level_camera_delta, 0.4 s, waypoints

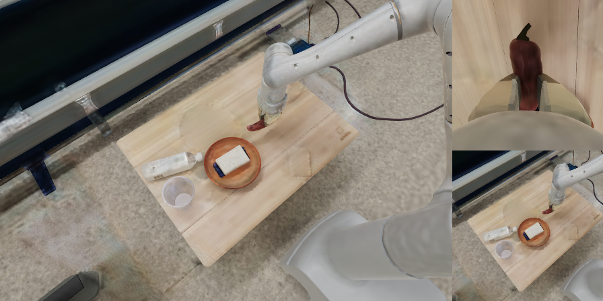R 146 793 525, 0 100 0, 53 0 -85, 28. Camera 900, 0 89 45, 100 0 0

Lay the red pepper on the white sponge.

R412501409500499500472
